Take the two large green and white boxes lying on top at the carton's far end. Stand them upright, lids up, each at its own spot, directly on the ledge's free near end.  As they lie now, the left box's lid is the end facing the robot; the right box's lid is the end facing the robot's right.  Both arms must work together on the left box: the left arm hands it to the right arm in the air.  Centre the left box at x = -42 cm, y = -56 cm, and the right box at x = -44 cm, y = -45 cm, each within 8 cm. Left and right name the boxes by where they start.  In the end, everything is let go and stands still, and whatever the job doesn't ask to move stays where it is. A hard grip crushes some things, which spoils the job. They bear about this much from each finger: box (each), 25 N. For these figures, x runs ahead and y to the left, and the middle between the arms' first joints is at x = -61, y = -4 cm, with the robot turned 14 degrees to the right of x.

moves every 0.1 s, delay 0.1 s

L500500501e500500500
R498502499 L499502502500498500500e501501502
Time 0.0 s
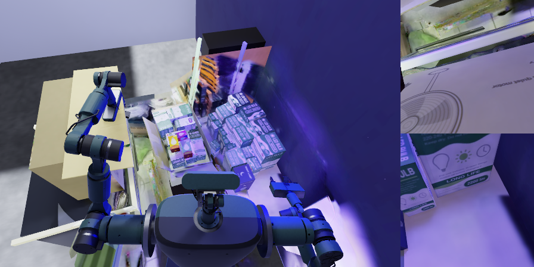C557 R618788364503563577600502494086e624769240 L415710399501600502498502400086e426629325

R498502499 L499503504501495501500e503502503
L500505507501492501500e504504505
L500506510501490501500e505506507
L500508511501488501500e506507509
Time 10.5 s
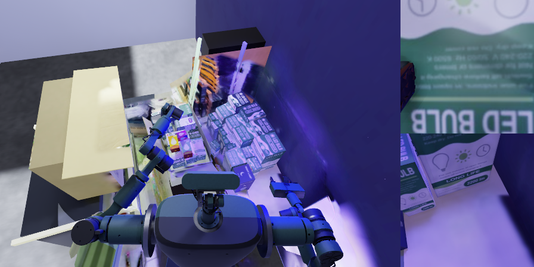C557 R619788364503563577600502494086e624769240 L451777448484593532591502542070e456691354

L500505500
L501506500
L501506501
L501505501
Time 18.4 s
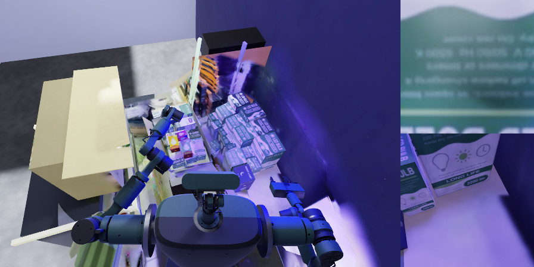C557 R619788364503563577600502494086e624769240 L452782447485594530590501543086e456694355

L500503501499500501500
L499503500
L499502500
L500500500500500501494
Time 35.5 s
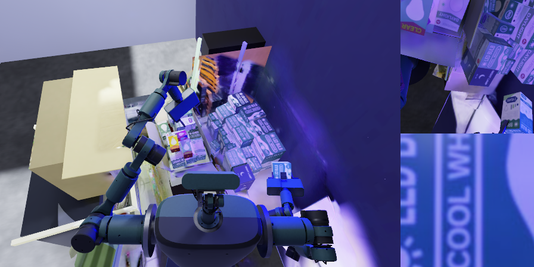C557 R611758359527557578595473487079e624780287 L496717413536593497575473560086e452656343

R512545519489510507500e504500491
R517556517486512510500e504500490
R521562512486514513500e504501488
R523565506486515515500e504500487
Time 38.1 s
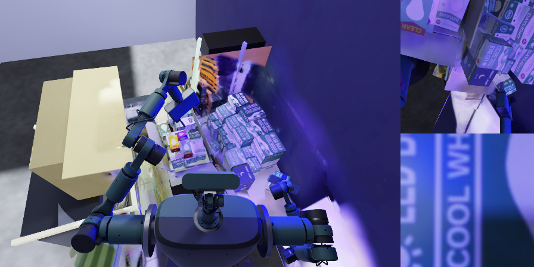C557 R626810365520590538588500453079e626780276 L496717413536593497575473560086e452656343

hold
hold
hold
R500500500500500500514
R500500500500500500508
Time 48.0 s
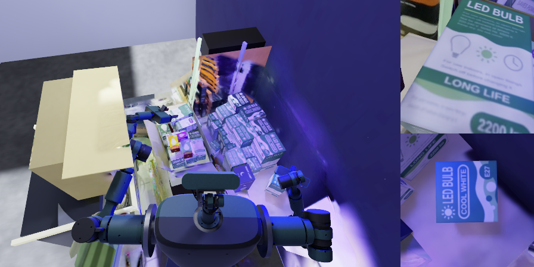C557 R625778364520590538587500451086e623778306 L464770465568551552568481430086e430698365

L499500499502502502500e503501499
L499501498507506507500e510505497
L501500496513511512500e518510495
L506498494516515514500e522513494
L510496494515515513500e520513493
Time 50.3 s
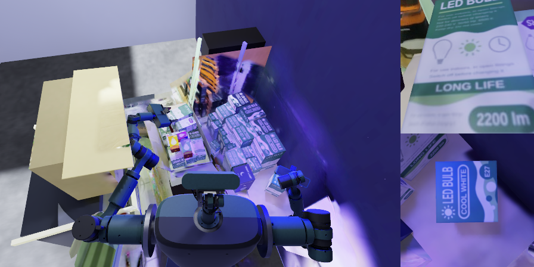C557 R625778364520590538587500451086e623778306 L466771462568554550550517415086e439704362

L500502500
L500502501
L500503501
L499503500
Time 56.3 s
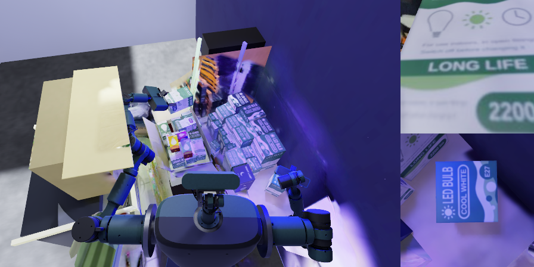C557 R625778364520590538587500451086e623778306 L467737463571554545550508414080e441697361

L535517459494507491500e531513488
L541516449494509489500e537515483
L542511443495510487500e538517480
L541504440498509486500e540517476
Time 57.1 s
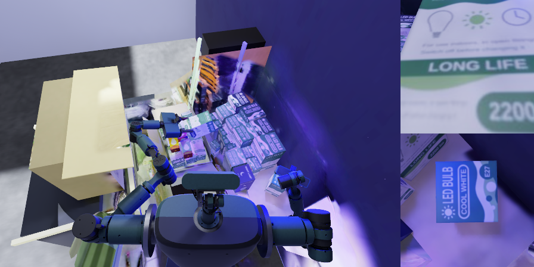C557 R625778364520590538587500451086e623778306 L495741419593528522526489404080e468708344

L514487463504505493500e518507480
L508491478503503496500e511503488
L503496492e504501495
L501500499
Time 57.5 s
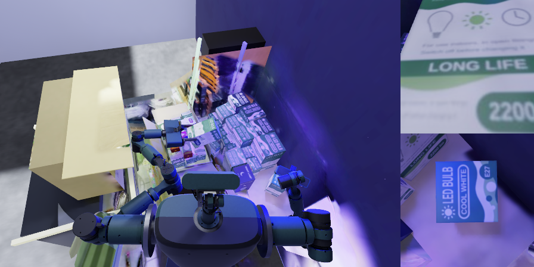C557 R625778364520590538587500451086e623778306 L500737407597519518520491402080e475711337

hold
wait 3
R495500505501498502500e499500502
R481499520503496506500e495499508
R461496537506493512500e489497516
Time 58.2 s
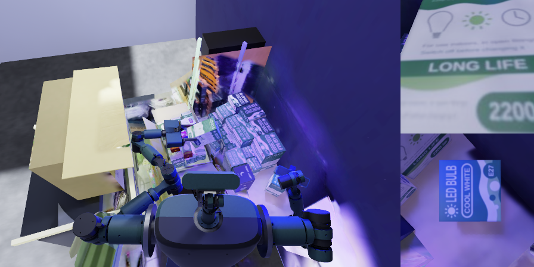C557 R623778365518591539588503454086e622778307 L500737406597519518520492402080e475711337

R441490549508490519500e484494523
R423481555509488525500e481492528
R409470555510487529500e478489530
R401458549508487533500e476487530
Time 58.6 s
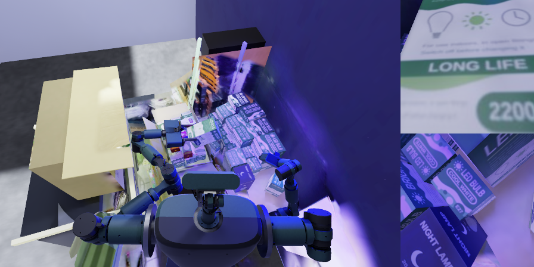C557 R601773384489587549590530467086e617776315 L500737406597519518520492402080e475711337

R400447538506487536500e475485530
R406438526504487536500e477484527
R417435515501488533500e479484525
R433439508499490528500e482485521
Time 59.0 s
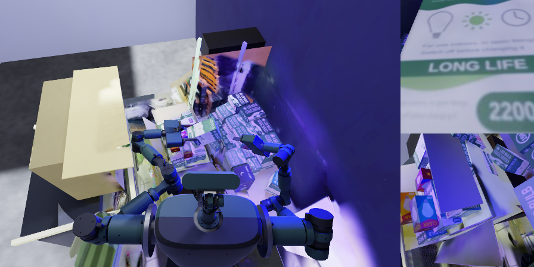C557 R555749401435559548562577489086e606769328 L500737406597519518520492402080e475711337

R452450503499492522500e486488515
R474469500499495513500e492493508
R491489499499498505500e497498503
R498498500
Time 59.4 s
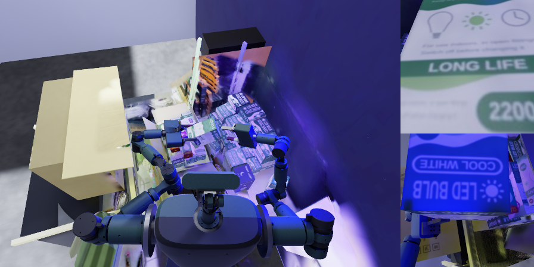C557 R537731403417539540540591493086e601765334 L500737406597519518520492402080e475711337

hold
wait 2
R500502502499501504500
R500504504497502509500
R497506506496502510500
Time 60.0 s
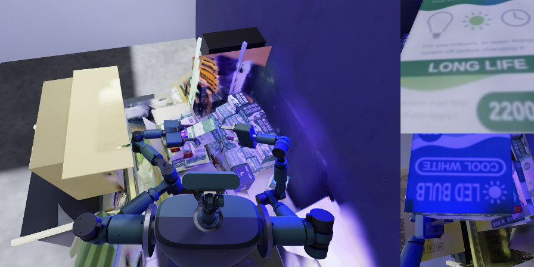C557 R537731403416536540536593491086e601765333 L500737406597519518520492402080e475711337

R493506508496501509500
R494504505498500506500
R492503504
R489504505
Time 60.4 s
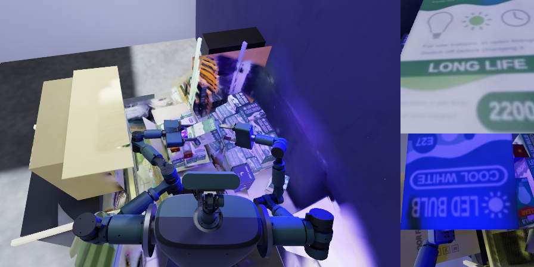C557 R535733406413528540525596487086e598768329 L500737406597519518520492402080e475711337

R491503504
R493496502
R493490502500500499500
R495492501
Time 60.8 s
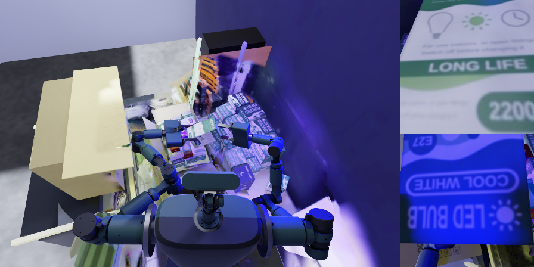C557 R532733407413528540525596487086e596768329 L500737407597519518520492402080e475711337

R497497501
R498499501500500499500
R496500501501500496500
R494501501501499495500
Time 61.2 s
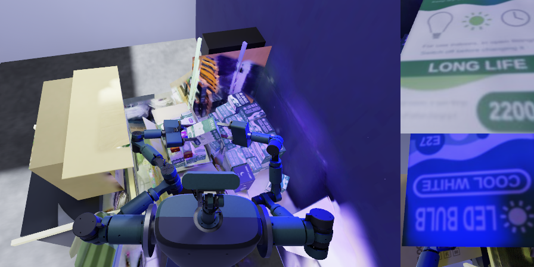C557 R531732408414530540528595487086e596766331 L499737407596519518520492402080e475711337

R494502501501499495500
R494503502501499496500
R496502501
R497502501500500498500
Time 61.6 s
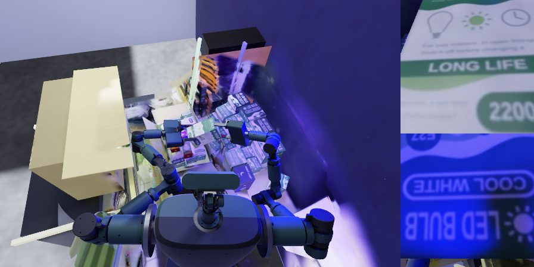C557 R528733408415535540533594488086e595764334 L499737407596519518520492402080e475711337

R496502501
R495502501500499498500
R496502502500499498500
R497502502501500498500
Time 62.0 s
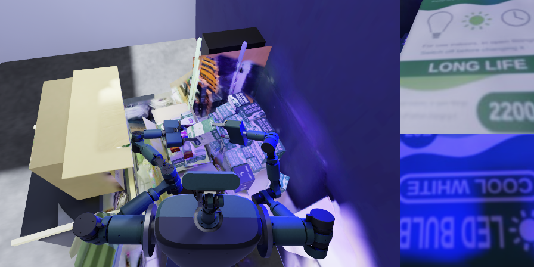C557 R527734409416537539536593489086e595763334 L499737407596519518520492402080e475711337

R497502501
R497501500
R498501501500500499500
R498502501
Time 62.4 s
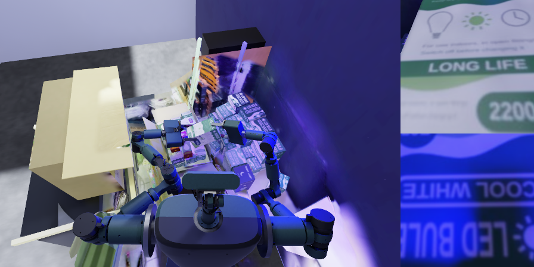C557 R525734409417539539537592489086e594763335 L499737407596519518520492402080e475711337

R497503501
R497502501
R497502501500499499500
R497502501
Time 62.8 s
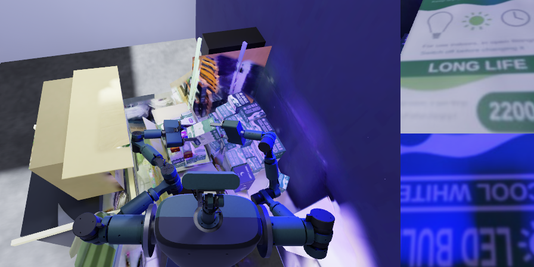C557 R524735410417539539538592489086e594763335 L499737407596519518520492402080e475711337

R498502502
R497502501
R497502501
R498501501500500499500
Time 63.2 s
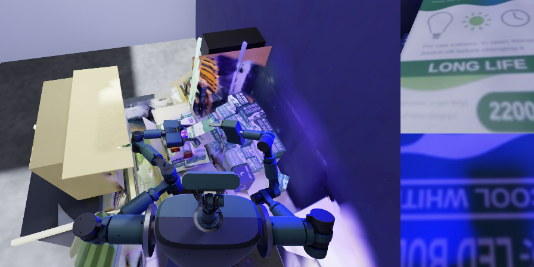C557 R523736410417540538539592489086e594762335 L499737407596519518520492402080e475711337

R500500501501500499494
R500500500501500500494
R500500500500500500488
R500500500500500500494
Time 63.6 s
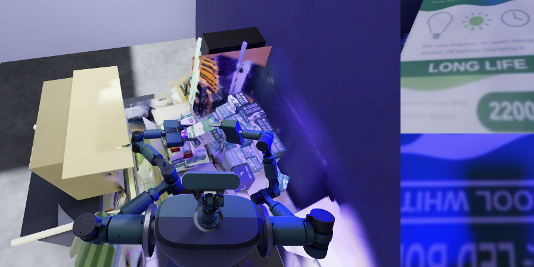C557 R523736410417540539539591490083e594762335 L499737407596519518520492402080e475711337

R500500500500500500488
R500500500500500500494
R500500500500500500488
R500500500500500500494
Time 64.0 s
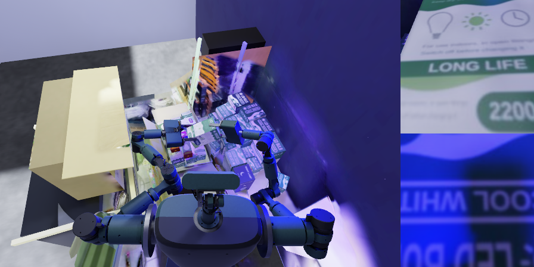C557 R523736410417540539539591490081e594762335 L499737407596519518520492402080e475711337

R500500500500500500494
R500500500500500500494
R500500500500500500504
hold
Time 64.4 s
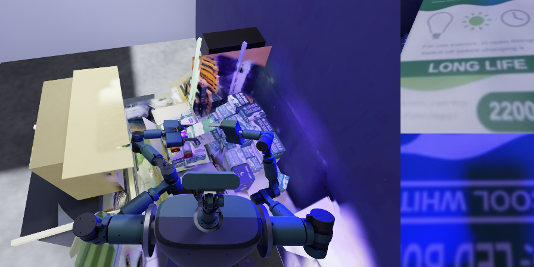C557 R523736410417540539539591490082e594762335 L499737407596519518520492402080e475711337

hold
L500500500500500500514
L500500500500500500507
hold
hold
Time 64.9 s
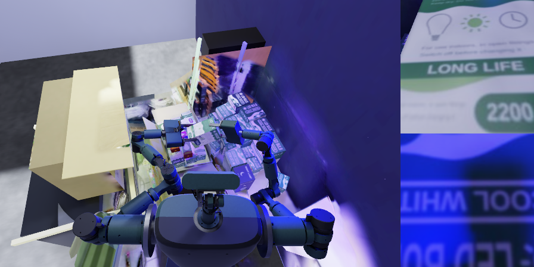C557 R523736411417540539540591490082e594762335 L499737407596519518520492402086e475711337

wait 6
L495485501e499494502
L486457504e496483507
L484451504e495480508
L491475502e497489504
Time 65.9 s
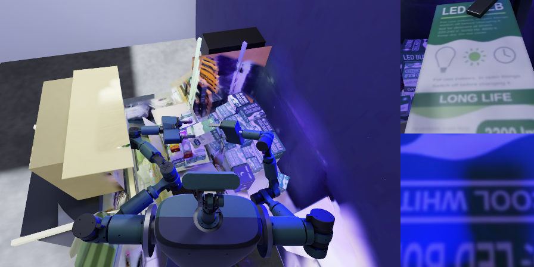C557 R523736410417540538540591490082e594762335 L498729407597519517519491402086e474708338

L498495500
hold
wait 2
R501501499500501499500e500501499
R505503498502503498500e500504495
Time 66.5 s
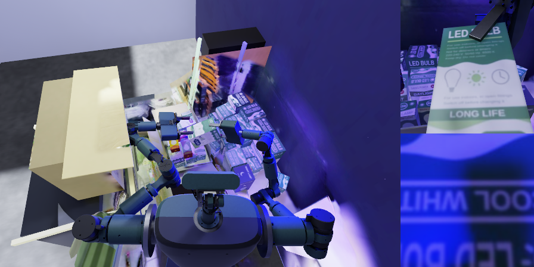C557 R523736411417541539540591490082e594763335 L495722407597519518520493402086e474705339

R510505496504505496500e500509489
R516507494506507495500e500512484
R521506491507510495500e500515479
R526504488508512494500e500517474
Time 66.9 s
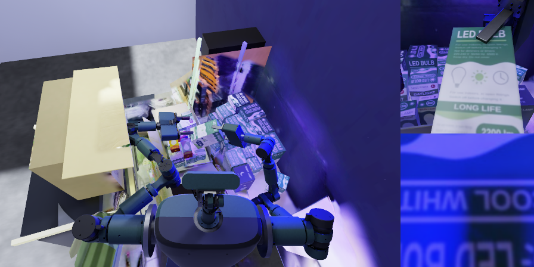C557 R528738408424542549544589492082e593766330 L495722407597519518520493402086e474705339

R531500484509513494500e501517471
R536495481509514496500e501517468
R540491477509515498500e501517465
R544488474509517500500e501516463
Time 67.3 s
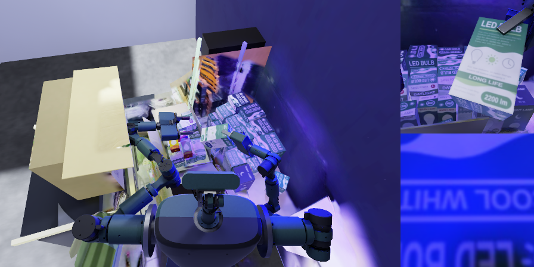C557 R543737401439540569549587494082e594773317 L495722407597519518520493402086e474705339

R546486471508517501500e500514462
R548484469507516502500e500511465
R550484469506516504500e500508466
R548487470504515505500e500507468
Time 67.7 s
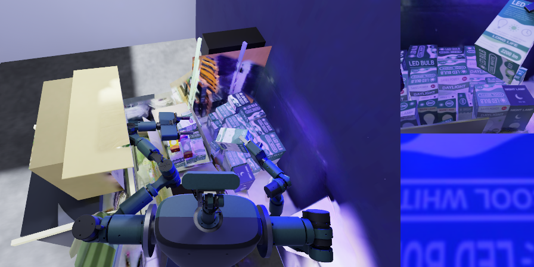C557 R563731389458530586546589492082e594779303 L495722407597519518520493402086e474705339

R543489473503513505500e500505473
R537491477502510505500e500503477
R528495482501508504500e500502482
R517497490501505502500e501501487
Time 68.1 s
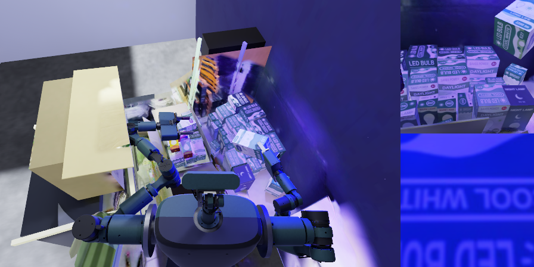C557 R580727378472524593538592488082e594781292 L495722407597519518520493402086e474705339

R506499496e501501494
hold
hold
hold
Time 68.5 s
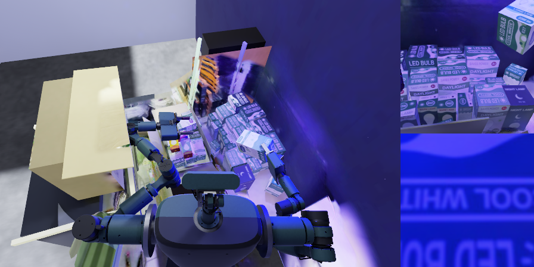C557 R583727377474523594536592487082e594781289 L495722407597519518520493402086e474705339

hold
R503507498499501498500e500500493
R512525493494504492500e500501478
R523546484488507483500e500500462
R531561471483507476500e500497444
R536567458479506473500e500491433
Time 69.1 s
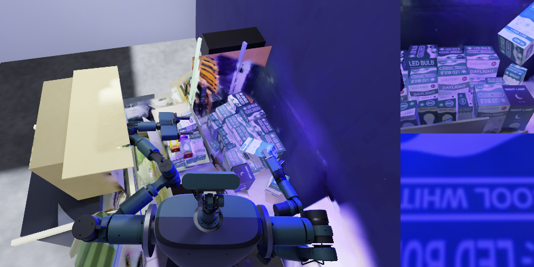C557 R588737373484534593547585477082e594781281 L495722407597519518520493402086e474705339

R539564448477505471500e501484429
R537554442476503471500e501479433
R532541443478501474500e500476443
R525527453482499481500e500478455
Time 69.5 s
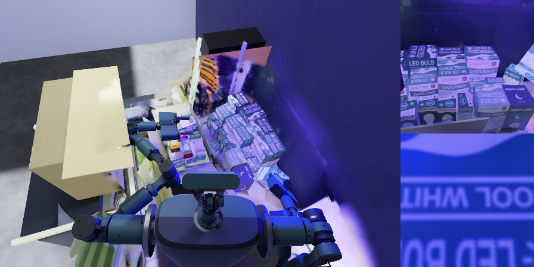C557 R606765349514566574576541449082e594774251 L495722407597519518520493402086e474705339

R515515470488499489500e499486475
R505505489496500496500e500494490
R501501498
hold
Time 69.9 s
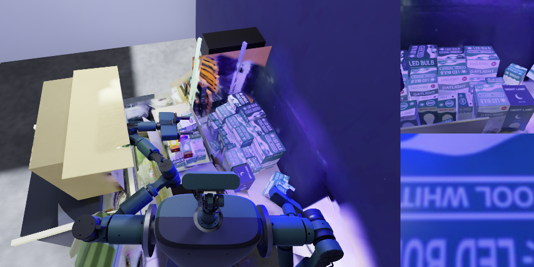C557 R611770339523573565581523446082e594769240 L495722407597519518520493402086e474705339

hold
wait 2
R496505503499497498500e505501500
R487519510497490494500e521501496
R480541513494483491500e541500491
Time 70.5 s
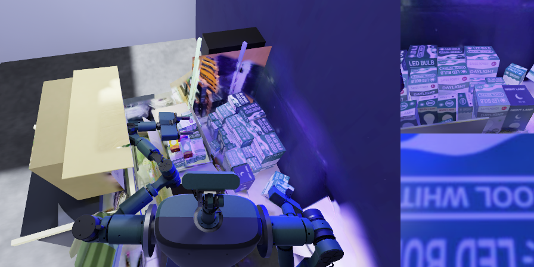C557 R609772340522573565584520449082e597769239 L495722407597519518520493402086e474705339

R482562507491481490500e554496489
R490573497488482491500e556492490
R501569489488486493500e548491494
R506546489491492496500e531493497
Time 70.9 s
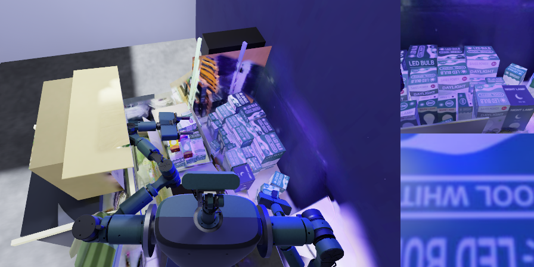C557 R603798342515579559596504471082e616767236 L495722407597519518520493402086e474705339

R504518495496497499500e512497499
R501503500
hold
hold
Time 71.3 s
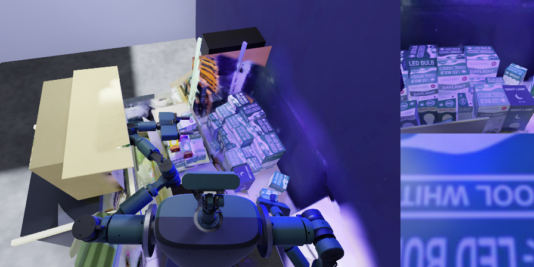C557 R604806340514582555597500475082e622766235 L495722407597519518520493402086e474705339

hold
R500501500
R500503500
R500504500
R500504500
R500503500
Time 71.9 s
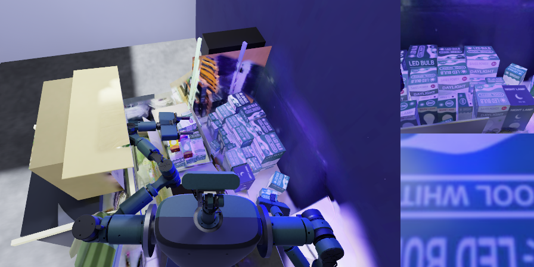C557 R604807340514582556597500475082e623766235 L495722407597519518520493402086e474705339

R500503500
R500504500
R500503500
R500503499
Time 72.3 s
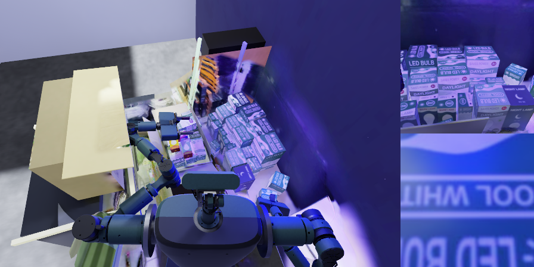C557 R604808340514582556597500475082e623765235 L495722407597519518520493402086e474705339

R500503499
R501503500
R500503500
hold
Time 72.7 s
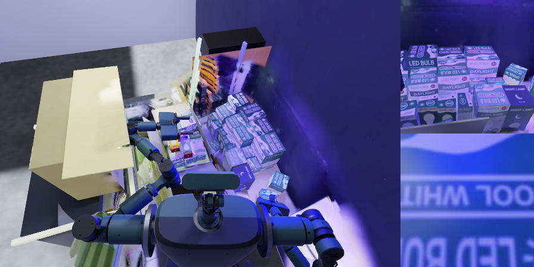C557 R604809340514582556597500475082e623765234 L495722407597519518520493402086e474705339

hold
hold
hold
hold
R500500500500500500514
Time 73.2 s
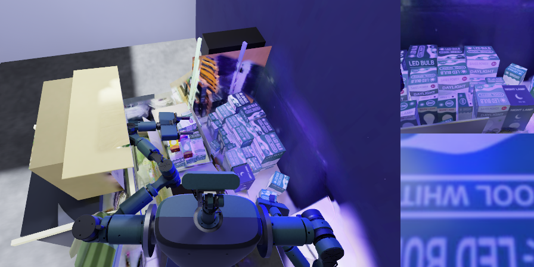C557 R604810340514582555597500475082e623765234 L495722407597519518520493402086e474705339

R501500501500500500505
hold
hold
hold
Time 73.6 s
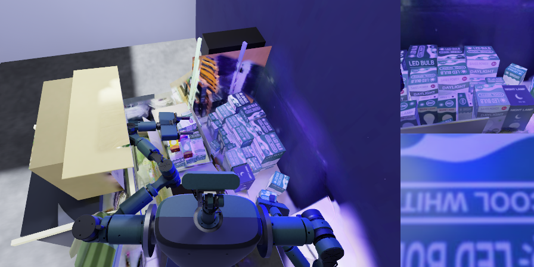C557 R604810340514582555597500475087e623765235 L495722407597519518520493402086e474705339

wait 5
R499495501e497502501
R498482505501500498500e491507507
R497467508502501497500e484513515
R497455508503501498500e479517522
R498451504e475519527
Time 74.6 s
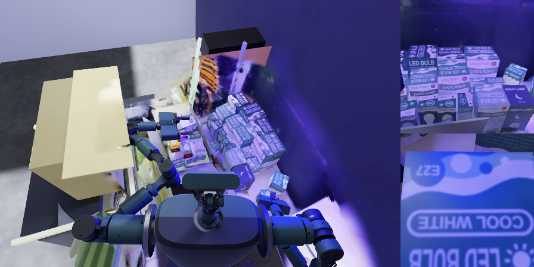C557 R604800342517581557597498475087e619769239 L495722407597519518520493402086e474705339

R500453497e472519531
R500459491499501501500e472516532
R499468488498500502500e474514532
R498478489499499504500e481509524
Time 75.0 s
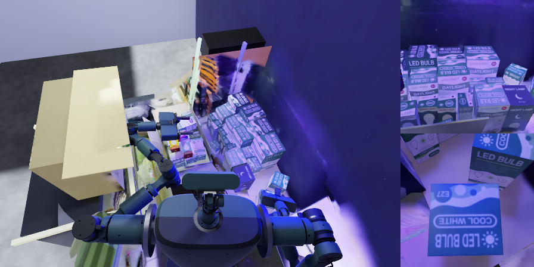C557 R604782340517581556597497474087e609775250 L495722407597519518520493402086e474705339

R499488493500500503500e489504513
R500495497e495502506
hold
hold
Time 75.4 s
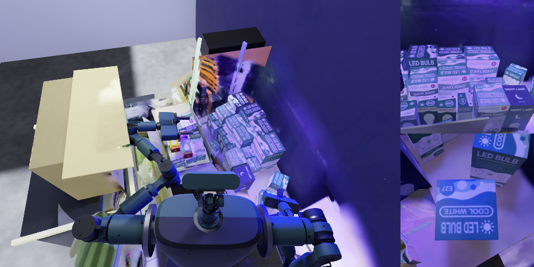C557 R604777337515582556597500475087e604777255 L495722407597519518520493402086e474705339

hold
hold
hold
hold
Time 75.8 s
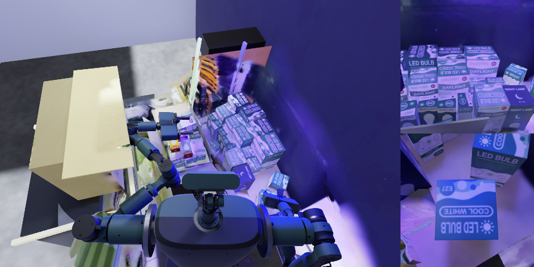C557 R604777337515582556597500475087e604777255 L495722407597519518520493402086e474705339

hold
hold
hold
hold
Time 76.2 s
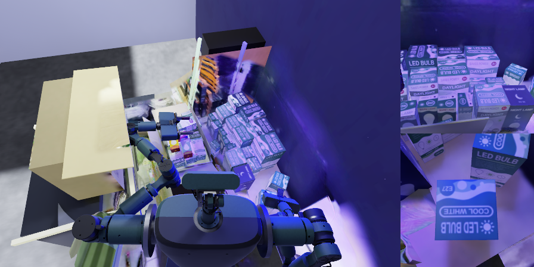C557 R604777337515582556597500475087e604777255 L495722407597519518520493402086e474705339

hold
hold
hold
hold
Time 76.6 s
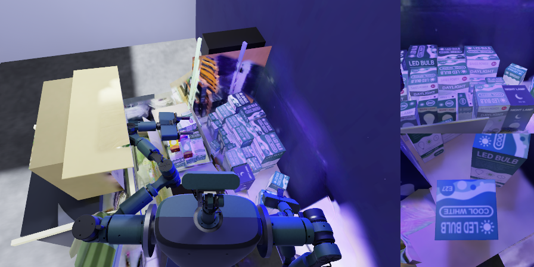C557 R604777337515582556597500475087e604777255 L495722407597519518520493402086e474705339

done
